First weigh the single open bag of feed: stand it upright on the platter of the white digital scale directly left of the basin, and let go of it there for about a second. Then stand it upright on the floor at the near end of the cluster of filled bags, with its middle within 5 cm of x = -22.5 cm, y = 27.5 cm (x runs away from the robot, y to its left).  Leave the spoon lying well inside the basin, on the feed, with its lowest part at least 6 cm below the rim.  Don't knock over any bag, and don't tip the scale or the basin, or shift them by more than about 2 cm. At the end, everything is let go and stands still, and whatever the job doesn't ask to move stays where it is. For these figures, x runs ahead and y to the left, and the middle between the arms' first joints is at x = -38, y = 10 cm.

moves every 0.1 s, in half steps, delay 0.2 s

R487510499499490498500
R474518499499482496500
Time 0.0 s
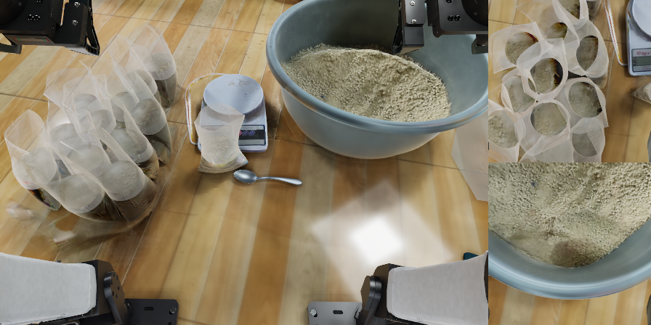C554 R559560338502588548600499498098 L439561339500589546600502497098

R448534495499464491489
R429538494502452489489
R419542493505442487487
R420542498507440485492
R418544502508438484488
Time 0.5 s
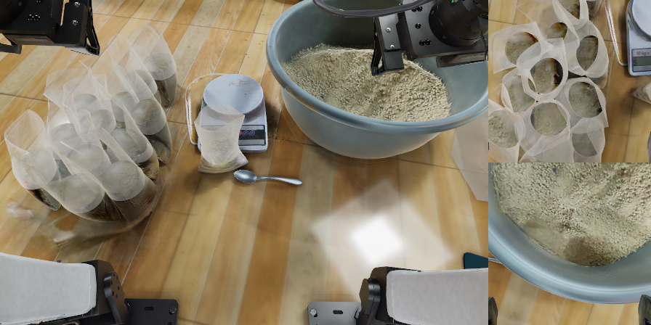C554 R551568337496589545599496516086 L439561339500589546600502497098

R416544503508436484492
R416546503511436485489
R419544503512438486492
R419544503515438487488
R417542505515438487492
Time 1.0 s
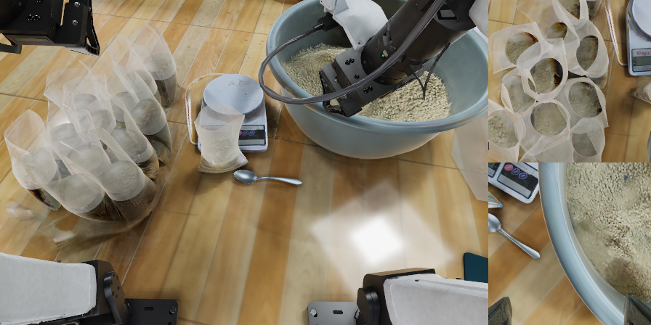C554 R531581335484590541581488558066 L439561339500589546600502497098

R416550506516436488489
R417556507517436490493
R424582510516436491491
R428602512515436494494
R443618516513444498495
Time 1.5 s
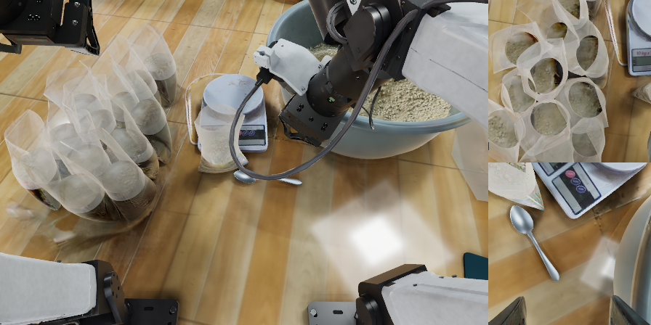C554 R516594333475589537550479584050 L439561339500589546600502497098

R456620521513452501500
R469592525513464505500
R472568527515472507500
R477528523514480510500
R481506518511486509500
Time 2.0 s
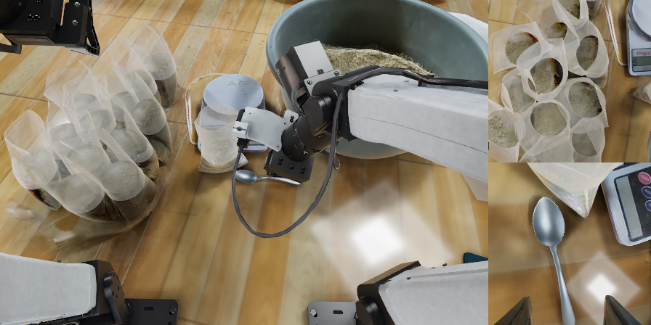C554 R511618333470590530527477594045 L439561339500589546600502497098

R486496512507492507500
R492498506502494506500
R494502499
R497504495
R497504495
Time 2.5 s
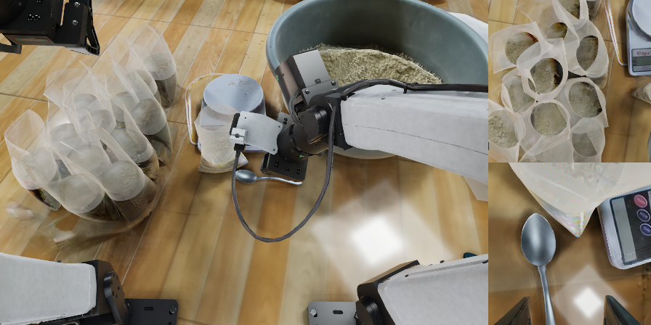C554 R509619336465587534522472593045 L439561339500589546600502497098

R499504496
R500502497
hold
hold
hold
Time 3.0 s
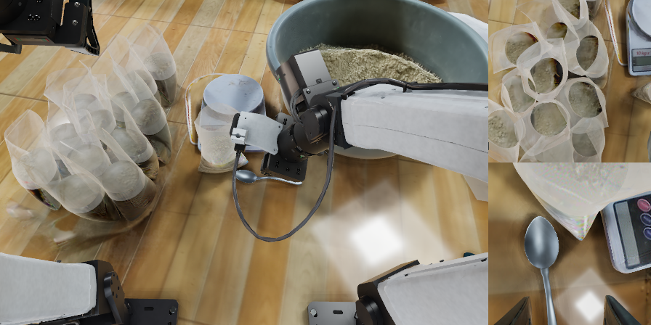C554 R508620336463587533521473594045 L439561339500589546600502497098

R505514497498496494491
R507528495497490490491
R508548494498486487486
R509560496500484486490
R507552500502488489492
R503536508505492494500
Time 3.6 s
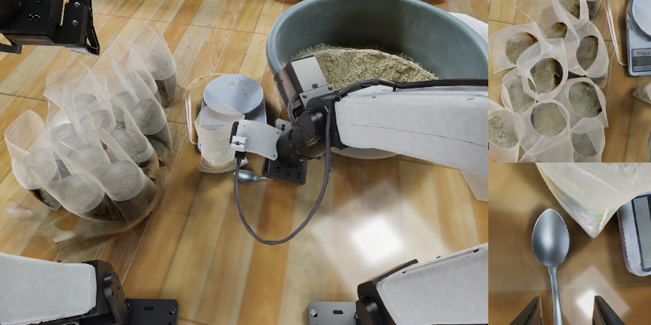C554 R509626334466590527514476596027 L439561339500589546600502497098

R500518514508496497500
R500512514509500499500
R504508512506500498500
R503506508
R503502508
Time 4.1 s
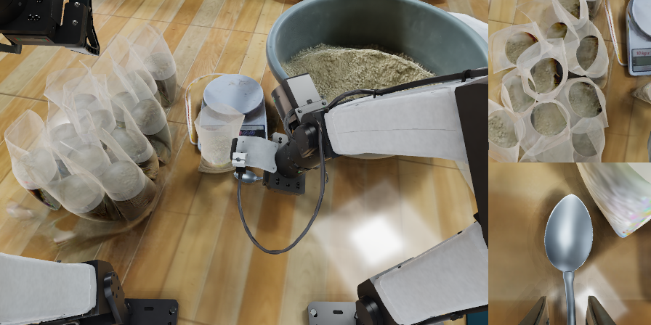C554 R509632334466590527510475596025 L439561339500589546600502497098

R503500508
R503500505
R503500505
R503500505
R502500503
R504500502
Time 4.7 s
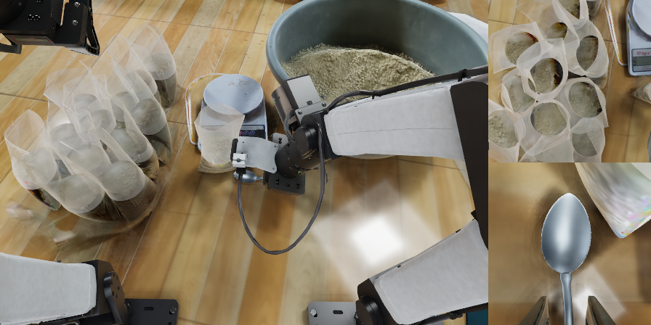C554 R509632334466590527510474596025 L439561339500589546600502497098

hold
hold
hold
R500500500500500500475
R500500500500500500475
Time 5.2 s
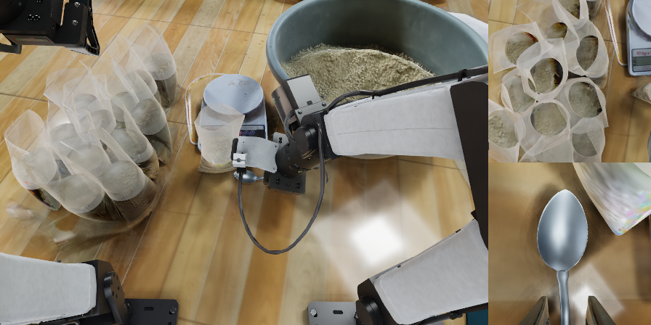C554 R509632335467590528510474596025 L439561339500589546600502497098

R500500500500502500492
R499500498500502500495
R499500498500500500495
R499500498500500500495
R508480487
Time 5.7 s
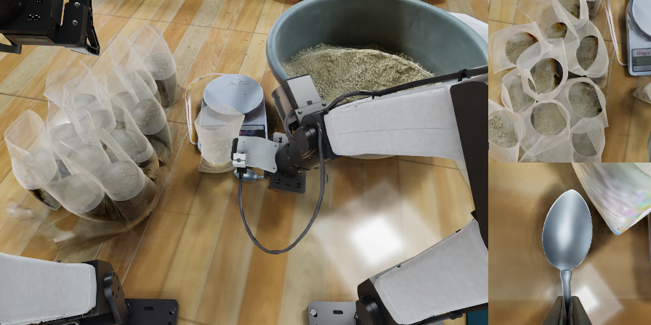C554 R510632335467590528510473596005 L439561339500589546600502497098

R515458477
R521410471500508500495
R522372469501516502495
R515346477498524501495
R512336482496532501495
R517342483489538498496
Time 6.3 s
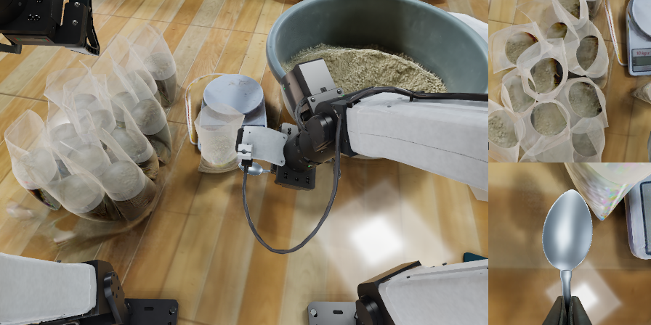C554 R512615332468588534516470594005 L439561339500589546600502497098

R522348479485544496495
R546368499480554497495
R568388520477562499495
R594436549470566502496
R610468569469568505496
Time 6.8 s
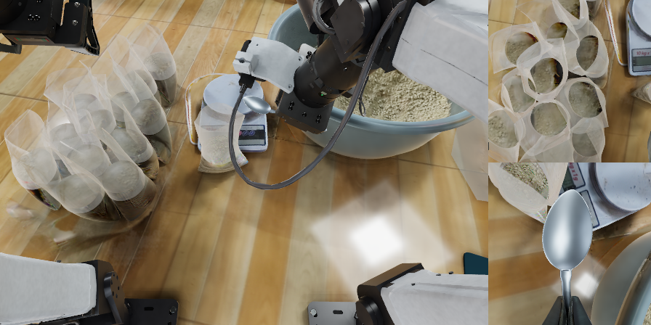C554 R515582337475588540541472587005 L439561339500589546600502497098

R611492581470566509496
R601496588475562513496
R596498594480560517495
R591500597482560520495
R581526587486558522495
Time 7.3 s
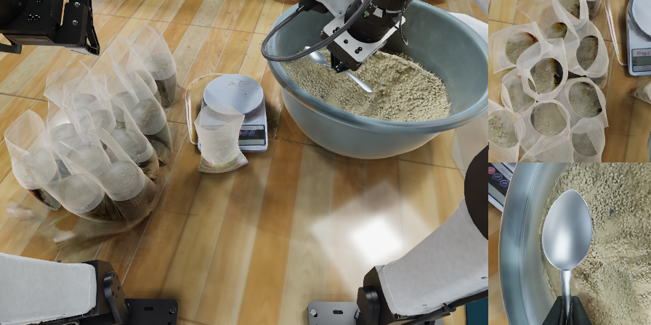C554 R539580358490594532577487562005 L439561339500589546600502497098

R573552578488556521496
R547580552493548517496
R530592545498542514495
R514592534504532509496
R509594530506526505496
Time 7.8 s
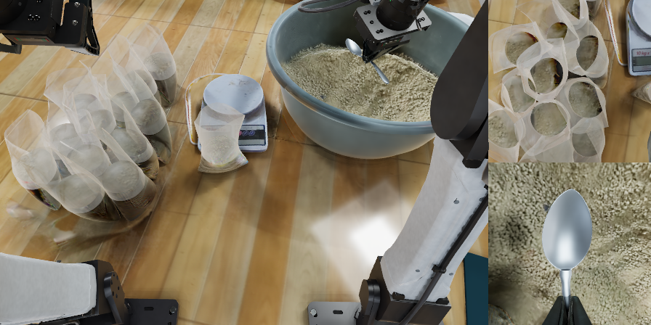C554 R555593371492596526595499532005 L439561339500589546600502497098

R508586531510522503496
R508578531510520500496
R509564530512516499496
R508558529512512499496
R506546525509508499496
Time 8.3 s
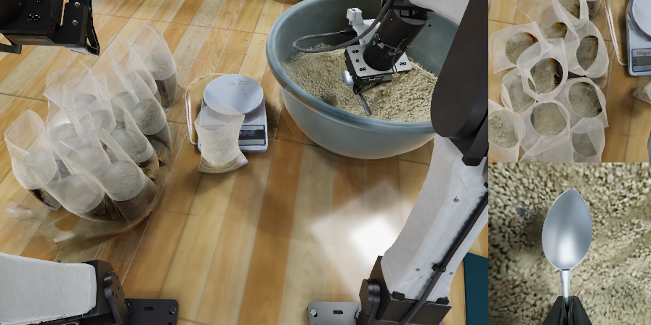C554 R555611372493596526598502519005 L439561339500589546600502497098

R505536521507504500496
R504520519506502498496
R502508513
R503502510504502499525
R502504506502502499525
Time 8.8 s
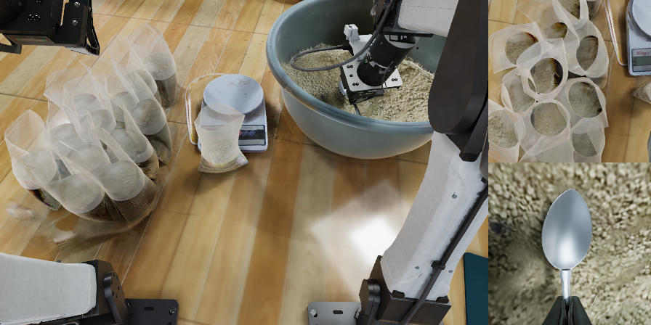C554 R556618375494596529599501517005 L439561339500589546600502497098

R501504504500502500518
R501504502
R501504502
R501504502
hold
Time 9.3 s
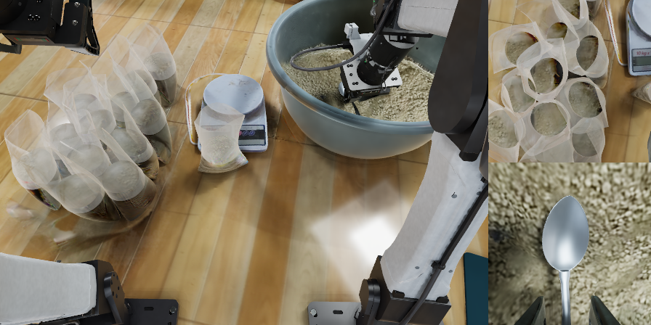C554 R556618375494595530599501516028 L439561339500589546600502497098

hold
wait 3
R498470497
R495444493504500499500
R490392490507500500500
R488348484513500501500
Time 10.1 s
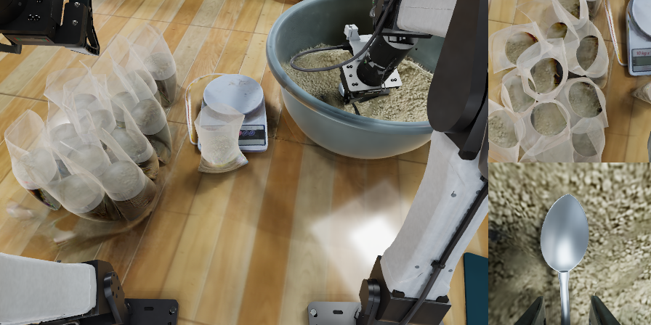C554 R556618375495596528599501516028 L439561339500589546600502497098

R479310471518498502500
R468300454521496502500
R435336419521488505515
R406378392520482508515
R383432370523476511523
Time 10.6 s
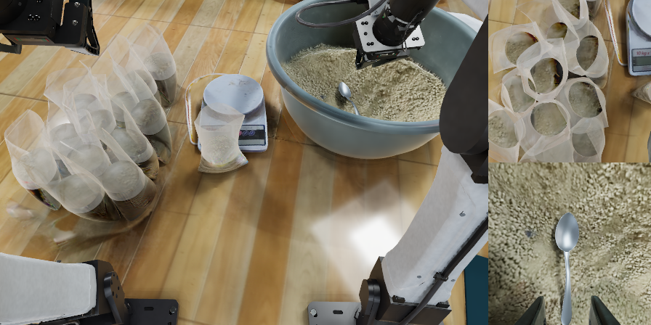C554 R554588373495591541599498516035 L439561339500589546600502497098

R375468365526472513516
R376486374532472514523
R376484391538474515515
R377486403543476519521
R381492408544478520514
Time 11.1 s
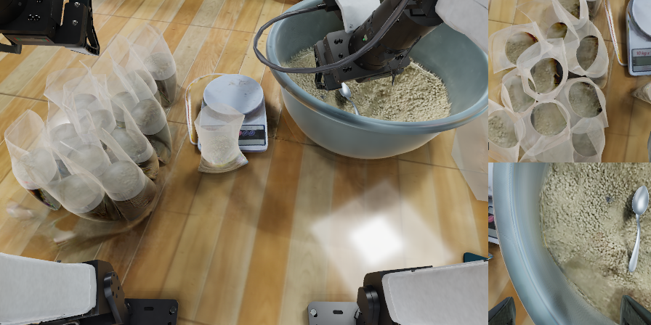C554 R529582344482585550594500535072 L439561339500589546600502497098

R390524424543486523517
R395550442543492523510
R415576477542502524507
R430582505541508527500
R445568529542514529500
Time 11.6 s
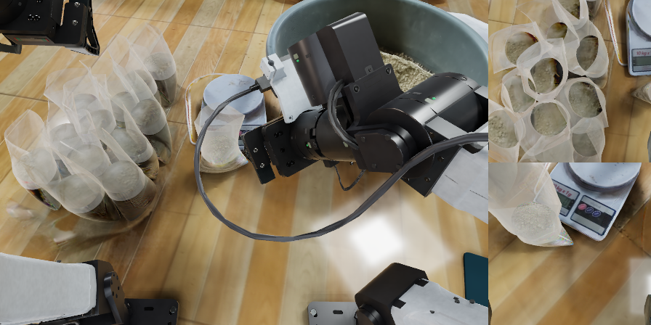C554 R505596322463572558584499555096 L439561339500589546600502497098

R448552537542514532500
R446526538539510531500
R451512538536510531500
R463480534532508528500
R469454529528506529500
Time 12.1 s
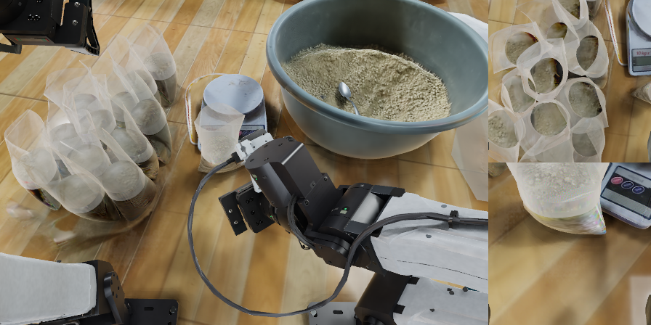C554 R499620322463564567586495551097 L439561339500589546600502497098

R479444525523504525500
R484456516517504517500
R493470510511502512500
R495476506509502509500
R497482502507502507500
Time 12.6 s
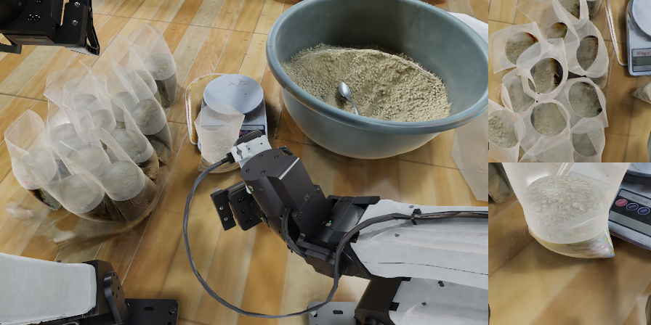C554 R496617325459554573587498549097 L439561339500589546600502497098

R498490501505502504500
hold
hold
hold
hold
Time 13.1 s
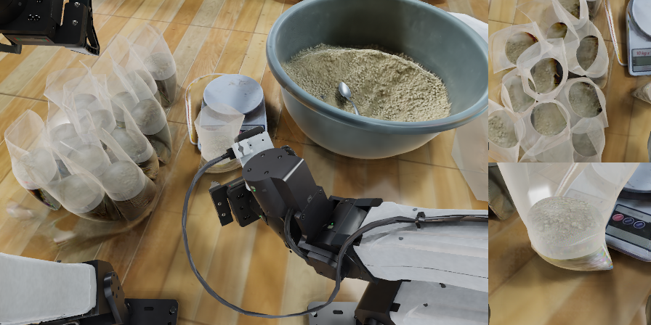C554 R495614326458550576587500548097 L439561339500589546600502497098

hold
R495512513504498502500
R488522528509498506500
R480528541515498507500
R473518549520498511500
R460498558526496519500
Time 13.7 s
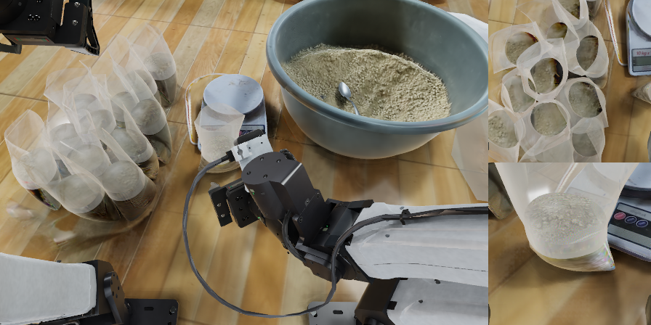C554 R495621328460551576588498548097 L439561339500589546600502497098

R454482567532496524500
R453478568532494524500
R449470570532494524500
R449458566529494524500
R454458557524494520500
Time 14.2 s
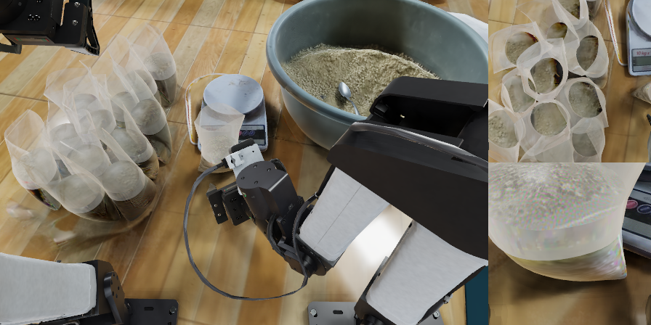C554 R491629337459544580588497547097 L439561339500589546600502497098

R471466538516494513500
R482478523510496507500
R489490513504496502500
R491496509
R493498507
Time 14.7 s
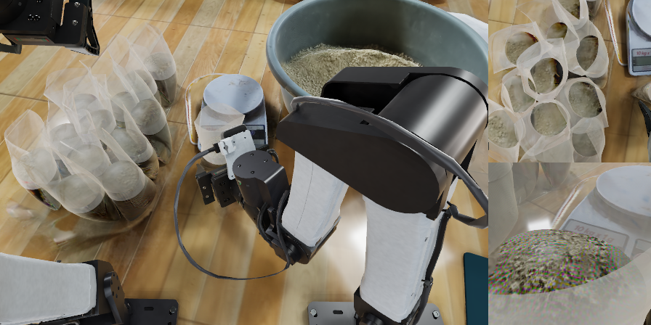C554 R486624343455533583588500548097 L439561339500589546600502497098

R493498507
R496500508
R498504504
R500506500
R502508499
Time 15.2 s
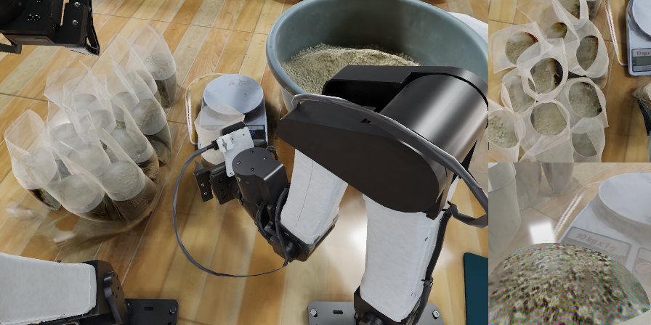C554 R486623344454531583587500549097 L439561339500589546600502497098

R502506499
R502506499
R502504499
hold
hold
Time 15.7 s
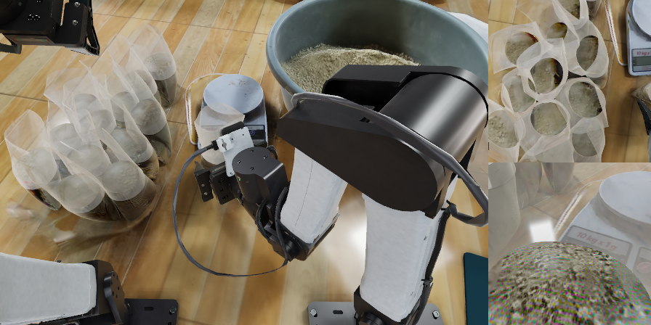C554 R486624344453532582587500549097 L439561339500589546600502497098

hold
R500500500501500502495
R500500500501500502495
R500498500501500502490
R498492501502500503490
R498492501502500503490
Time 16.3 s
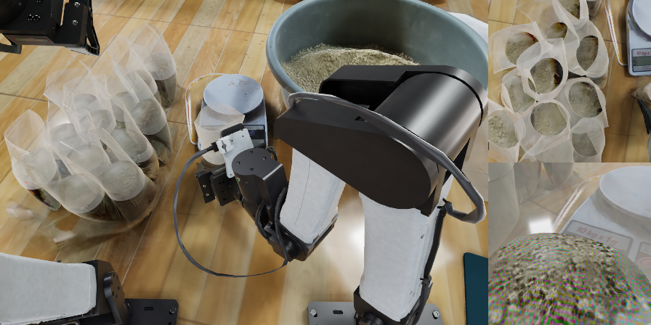C554 R486625344454533582587499549089 L439561339500589546600502497098

R498492501502500503490
R500494500501500502490
R500496500501500502490
R500498500500500500490
R500498500500500500490
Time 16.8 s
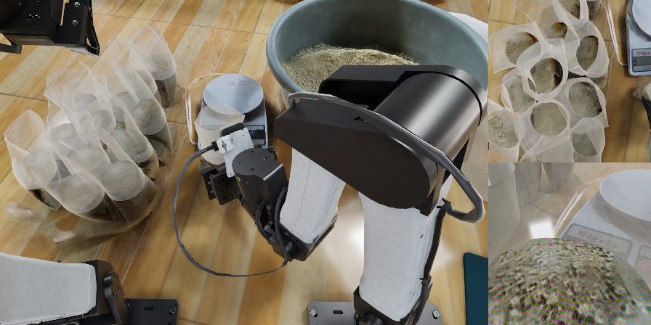C554 R486624344453532583587500549070 L439561339500589546600502497098

R502500499500500500490
R502500499500500500495
R500500500500500500495
R502476499500504500495
R502450499500506500505
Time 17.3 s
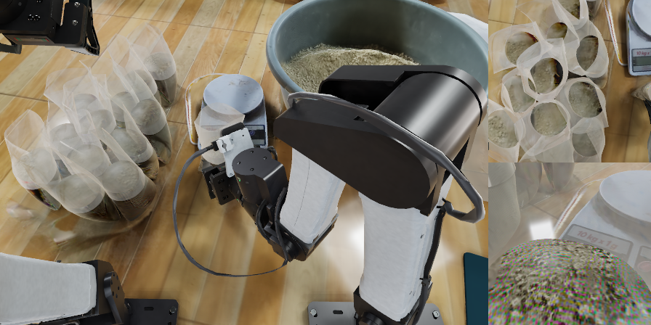C554 R485624344453532583587500549068 L439561339500589546600502497098

R503416508500512500500
R504390519504520502500
R505410565501528502500
R509442606499534498500
R518486639494538495500
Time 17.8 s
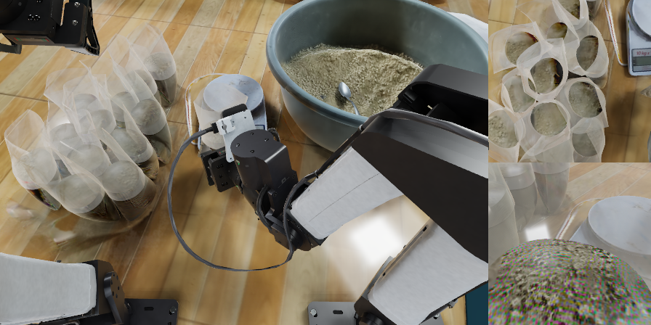C554 R486608347458529586590500544068 L439561339500589546600502497098

R528508654494542495500
R527512655496540498500
R519502655501538502500
R515498639505534504500
R514504620507530503500
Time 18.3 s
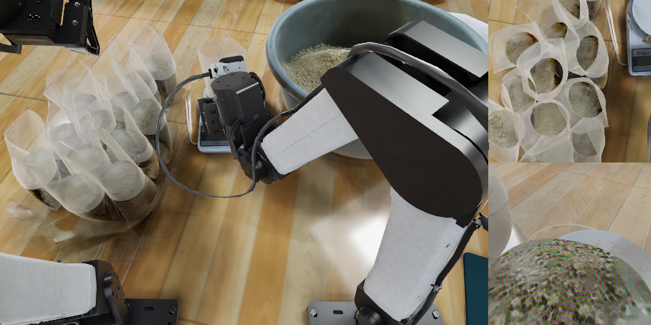C554 R489611376480535591597498522068 L439561339500589546600502497098

R512512572507520503500
R508520539504514502500
R504506517505510504500
R504502512504508502500
R503502510503506500500
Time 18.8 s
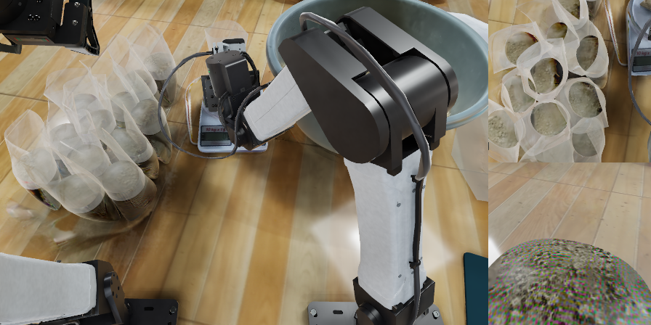C554 R490614390489534594599499512068 L439561339500589546600502497098

R503502510503506500500
R503502510503506500500
R503502510503506500500
R503500508
hold
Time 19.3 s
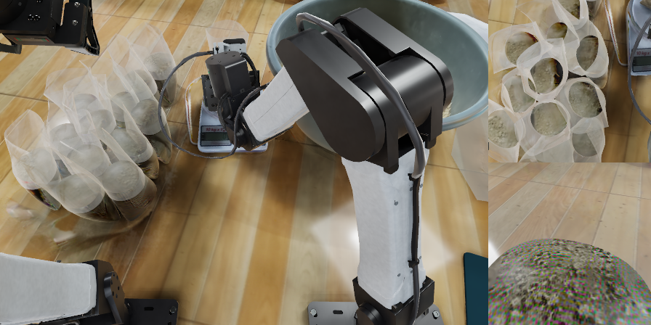C554 R490614391490532594599499510068 L439561339500589546600502497098

hold
hold
hold
hold
R499500498500500500527
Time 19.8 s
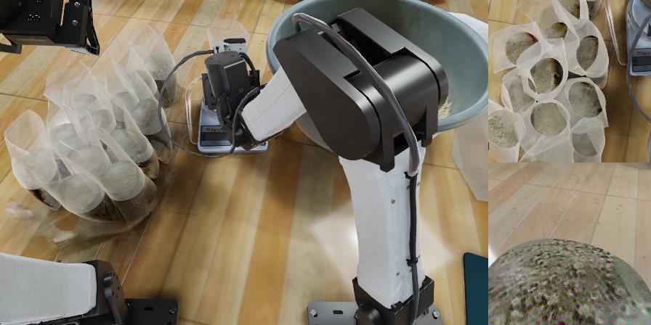C554 R490614391492532594600499509068 L439561339500589546600502497098

R499500498500500500527
R497502500500498500516
hold
hold
R496502498
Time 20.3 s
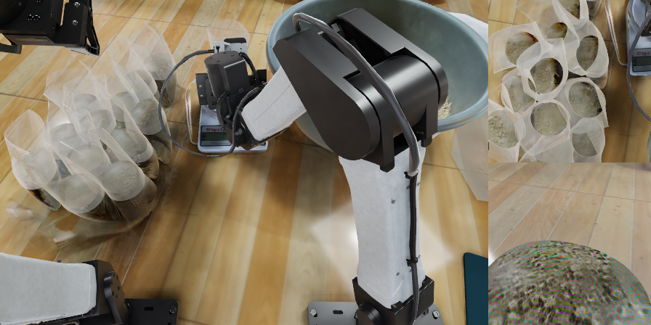C554 R491614391493532595600499508094 L439561339500589546600502497098

R496502498
R497502500
R497502500
R497504500
R499504498
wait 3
